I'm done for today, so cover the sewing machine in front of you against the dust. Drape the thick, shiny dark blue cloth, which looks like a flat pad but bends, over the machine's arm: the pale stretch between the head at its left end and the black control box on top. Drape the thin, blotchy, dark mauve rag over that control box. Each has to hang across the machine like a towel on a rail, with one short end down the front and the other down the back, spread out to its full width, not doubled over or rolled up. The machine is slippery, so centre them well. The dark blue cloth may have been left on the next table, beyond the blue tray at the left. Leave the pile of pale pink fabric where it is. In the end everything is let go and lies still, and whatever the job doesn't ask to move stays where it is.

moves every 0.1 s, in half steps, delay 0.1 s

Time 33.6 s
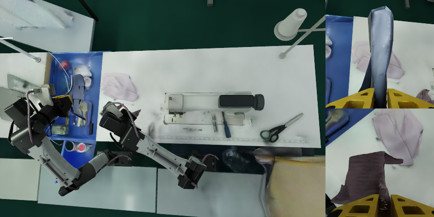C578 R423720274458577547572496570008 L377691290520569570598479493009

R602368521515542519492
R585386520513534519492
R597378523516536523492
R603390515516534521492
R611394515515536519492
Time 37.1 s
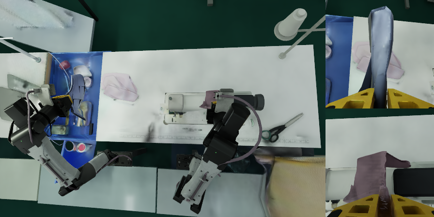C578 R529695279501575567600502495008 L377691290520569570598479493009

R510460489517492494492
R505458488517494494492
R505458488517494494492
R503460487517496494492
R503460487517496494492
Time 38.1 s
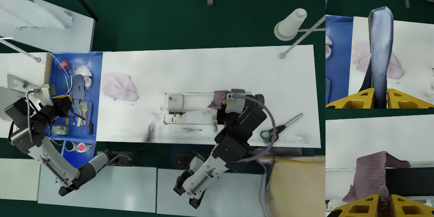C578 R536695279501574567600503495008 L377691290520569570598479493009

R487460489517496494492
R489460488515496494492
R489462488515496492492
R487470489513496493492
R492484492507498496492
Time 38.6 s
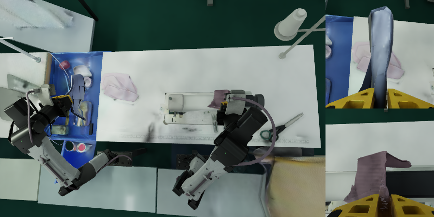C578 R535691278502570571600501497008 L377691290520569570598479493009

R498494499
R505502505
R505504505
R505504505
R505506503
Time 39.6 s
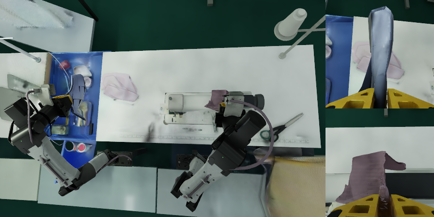C578 R535690278502569572600500497008 L377691290520569570598479493009

hold
hold
hold
hold
hold
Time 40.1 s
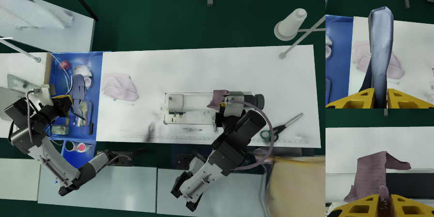C578 R535690278502569572600500497008 L377691290520569570598479493009

hold
hold
hold
hold
hold
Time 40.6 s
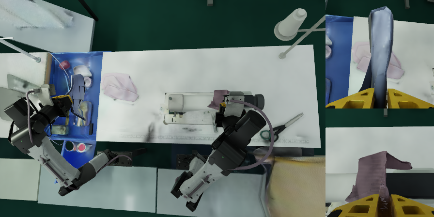C578 R535690278502569572600500497008 L377691290520569570598479493009

hold
hold
hold
hold
hold
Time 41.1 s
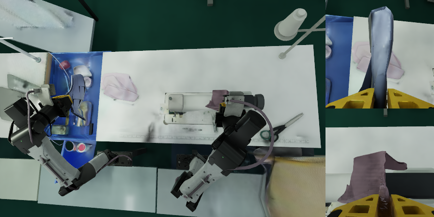C578 R535690278502569572600500497008 L377691290520569570598479493009

hold
hold
hold
hold
hold
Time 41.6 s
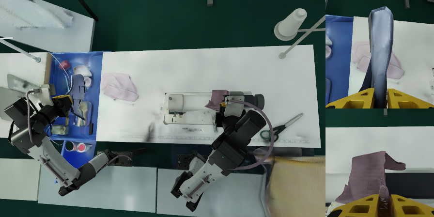C578 R535690278502569572600500497008 L377691290520569570598479493009

hold
hold
hold
hold
hold
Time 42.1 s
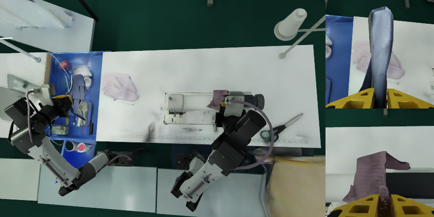C578 R535690278502569572600500497008 L377691290520569570598479493009

hold
hold
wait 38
R517502516496500501492 L529498499500502494492
R533504533494498500492 L557496498499502490492
R548506543494498500492 L577496495500502484492
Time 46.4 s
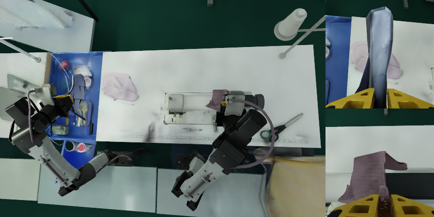C578 R536691279501570571600501497008 L379691290522569569597478491009

R551506539493498496492 L582494491499498482492
R550500533496498493492 L576498491497494480492
R548506525491496490492 L575500493495492479492
R548514519485496489492 L571504496493490479492
R548520517481496488492 L569504497491490480492
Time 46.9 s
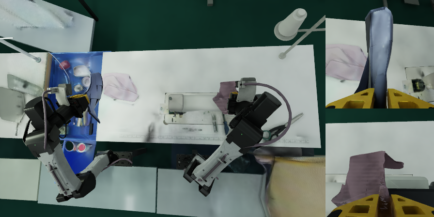C578 R546696288499576565600503498008 L399690289534564569593468484009

R549526512479496489492 L569504497491488480492
R544530510478496487492 L570502499493488479492
R541530506480496486492 L565502498493488481492
R535528501480494485492 L564502498493486481492
R528526497479492481492 L564502500494486483492
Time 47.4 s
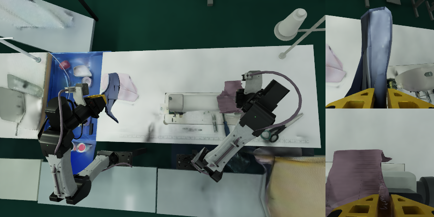C578 R555706292500586551600500500008 L420689288546560565587454482009

R524524496481492480492 L561502503494486483492
R519522493478492477492 L559502504494486483492
R515522494476490477492 L557502506496486484492
R513524495476490479492 L553502507497486486492
R513518495482492484492 L530506511496486491492
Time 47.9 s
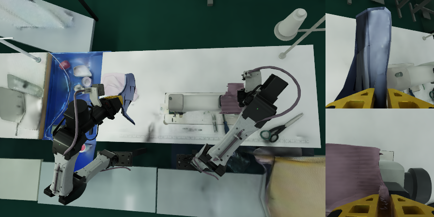C578 R559711291507592540599491504008 L436688286554555564581444480009

R509512494486492485492 L522508515494486493492
R504512493486492487492 L523510517497488495492
R502514493487492489492 L525510516497490497492
R503514495487494489492 L518510516498488499492
R503512495489494490492 L515510517498490499492
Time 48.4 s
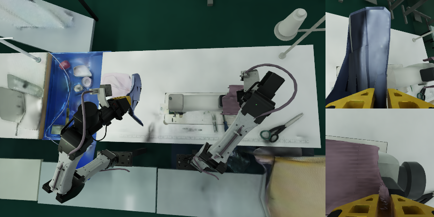C578 R560714290512594532598484508008 L443687286557553563577439482009

R501510498490494492492 L513508517498490499492
R501508498492494492492 L510510516498490500492
R500508500492494492492 L510510516498490500492
R500510500492496494492 L510508516500490500492
R500506500494496493492 L506508517500492500492
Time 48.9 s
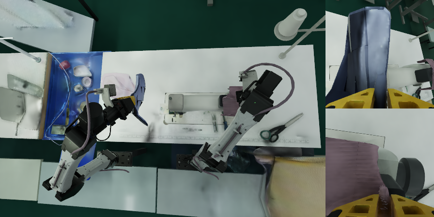C578 R561716290516595528598481510008 L448687286558551563575436483009

R500504500495496495492 L502510516499492502492
R500502498495496497492 L498510517499492504492
R498502499495496497492 L496508516501492504492
R498502499495496497492 L496506516501492504492
L495506514501492504492
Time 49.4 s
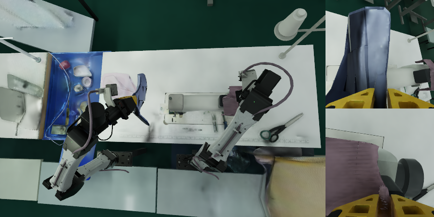C578 R561716290517595527597479511008 L448688286558551563575436484009

L497506513500494502492
L496504509
L497502505
L497502503
hold
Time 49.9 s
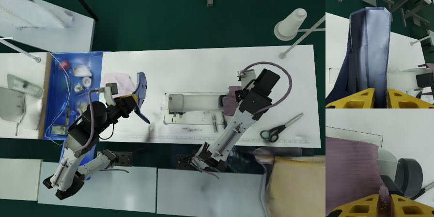C578 R561716290517595527597479513008 L448688288556552565576437485009

hold
hold
hold
hold
hold
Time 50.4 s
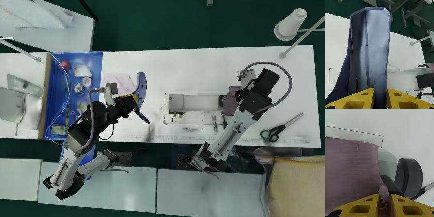C578 R561716290517595527597479513008 L448688288556552565576437485009

hold
hold
hold
hold
hold
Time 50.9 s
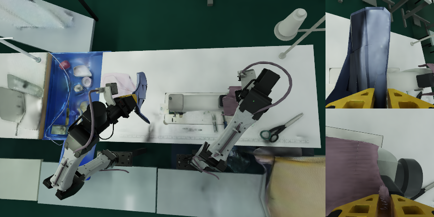C578 R561716290517595527597479513008 L448688288556552565576437486009

hold
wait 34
R505500497 L529498501500500498492
R509500496 L556496502500500494492
R511500493 L581496502499500490492
R509500496 L585492501499498488492
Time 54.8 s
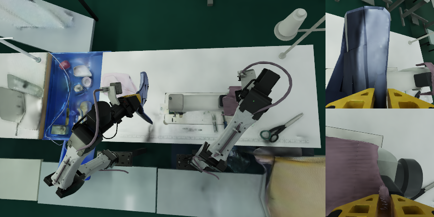C578 R561716290517595527597479513008 L454689288558551564575436484009

R511500495 L581486500498496486492
R511500493 L579478503500496485492
R511500493 L579470503502494485492
R511500493 L581468500504494484492
R511500493 L555470498503494487492
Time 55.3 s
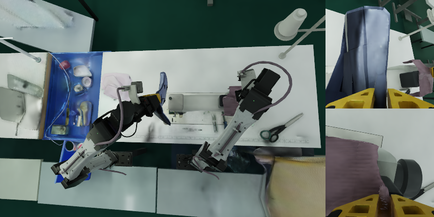C578 R561717290517595527597479514008 L475692288562549561571431483009

R509500494 L555474498503494489492
R507500494 L564472500503494489492
R507500496 L576472499505494486492
R505500497500502498514 L566504500503494489492
R505500497500502498507 L551528499501494489492
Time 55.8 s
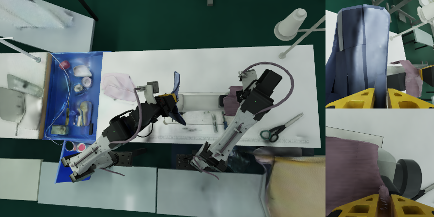C578 R562716290516595527597480514009 L488692287564546562568429483009

R503500497 L528530497500496494492
R495500503 L526554497495494505492
R491498504 L533560500496494507492
R489484505511498501500 L552560501495494512492
R486468503521498501500 L566562500491496515492
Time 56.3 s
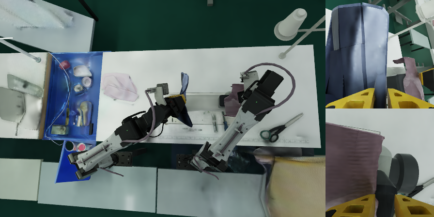C578 R563717289518595525597478512015 L495700288564545562567427484009

R488450501531502500500 L576550499491496515492
R490432494539506500500 L573536502493494514492
R488438493535506499500 L549514504498492509492
R503436489537512499535 L547514507497492511492
R522436488539520500535 L553520505494494518492
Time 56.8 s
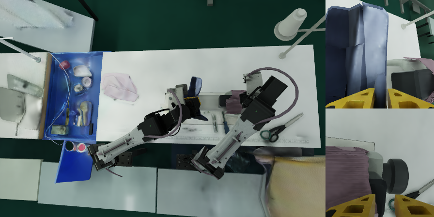C578 R564709288521589540597475506033 L509714288556559558577437490009

R520450491532518502517 L547512505497494511492
R528452487532516502500 L542522502497496511492
R536450489532514502500 L533520500497496511492
R544448485533516500500 L535518501497496511492
R525452494527510499500 L528518497498496509492
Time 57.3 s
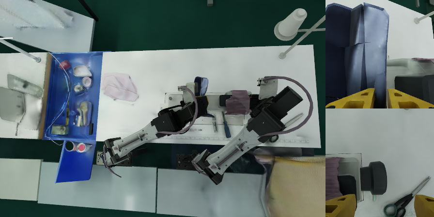C578 R574705285527583548596475490049 L516718289549567556583445493009

R505458503522504498500 L528526495497498505492
R494462508516500498500 L525528494
R492464508516498498500 L525532492
R493466506514500497500 L522532490497498503492
R493466506514500497500 L520534491
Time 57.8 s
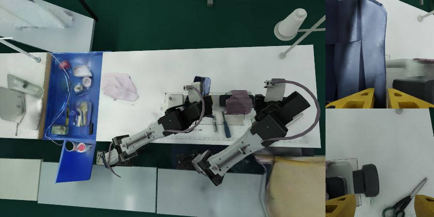C578 R577703284527581552596477485049 L521722290548568556584446494009

R495468503512500497500 L518534491
R494468501512500497500 L516536492495500505492
R494476501507500496500 L516540492495500505492
R494484500 L516542492495500505492
R496490499 L514540490495500505492
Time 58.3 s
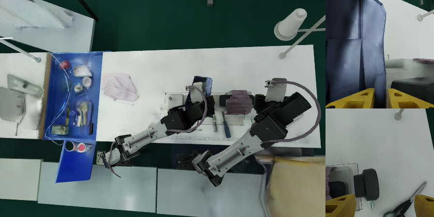C578 R577700284528578555596477484049 L523724290548568556583445495009

R498494500 L512538489495500505492
R498498500 L512538489495500505492
L509538487496500507492
L507538488494500508492
L507538488494500508492
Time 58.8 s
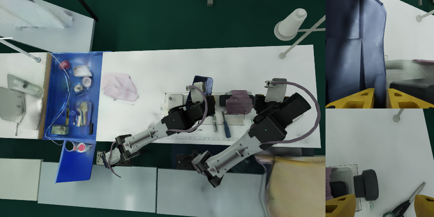C578 R576699284529578556596476484049 L523724290549567556583444495009

L509536487496502507492
L507532488496502507492
L504522491497500505492
L502518493
L500514494
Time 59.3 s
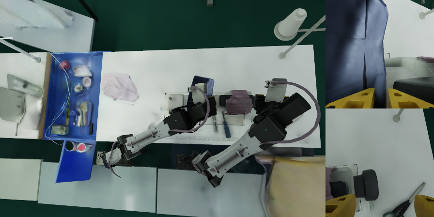C578 R576699284529578556596476484049 L524727289547569555584446496009

L499510496
L499508496
L500506498
L500506498
L500504498
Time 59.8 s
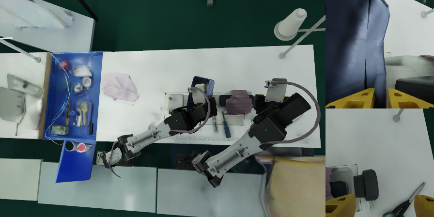C578 R576699284529578556596476484049 L524728289547569555584446496009

hold
hold
hold
hold
hold
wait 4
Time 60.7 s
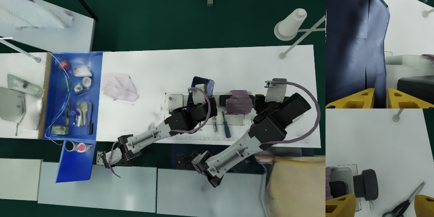C578 R576699284529578556596476484049 L524729289546570554585447496009

hold
hold
hold
hold
hold
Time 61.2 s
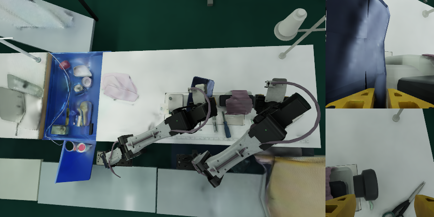C578 R576699284529578556596476484049 L524729289546570554585447496009

hold
hold
hold
hold
hold
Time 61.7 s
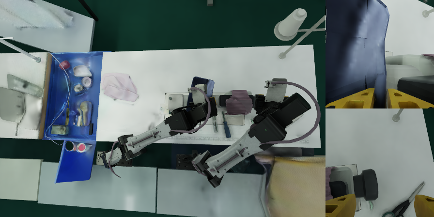C578 R576699284529578556596476484049 L524729289546570554585447496009

hold
hold
hold
hold
hold
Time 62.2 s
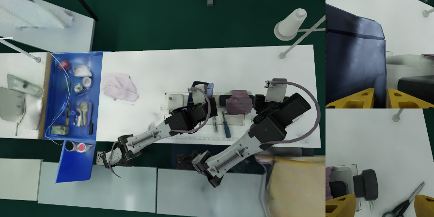C578 R576699284529578556596476484049 L524729289546570554585447496009

hold
hold
hold
hold
hold
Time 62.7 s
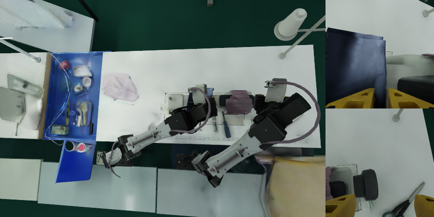C578 R576699284529578556596476484050 L524729289546570554585447496009

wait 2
L499500496
L500500492500496500492
L498500492
L499498494
L499498494
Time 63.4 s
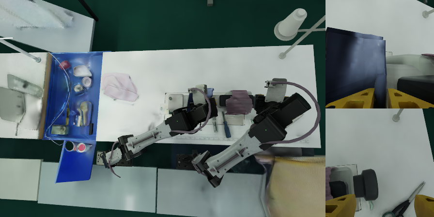C578 R576699284529578556596476484050 L524729288546570555584446497009

L497498497
L499498496
hold
hold
hold
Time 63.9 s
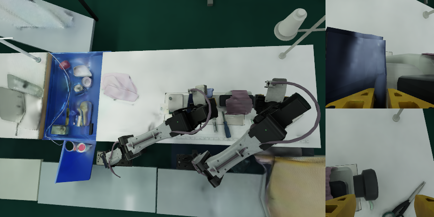C578 R576699284529578556596476484050 L524729288545570555585447498009

hold
hold
hold
hold
hold
L500498502500500500514
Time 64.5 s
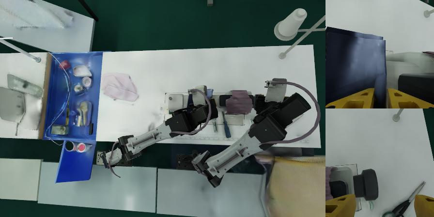C578 R576699284529578556596476484050 L524729287545570555585447498009

L500498502500500500507
hold
L498506507
L498504507
L498504507
